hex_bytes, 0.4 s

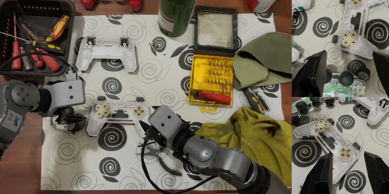R 8 734 103, -63 56 53, 65 1 76, 39. L -147 722 129, 56 82 8, 15 0 -99, 59. Camera 812, 0 98 20, 100 0 0

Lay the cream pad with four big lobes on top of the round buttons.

done
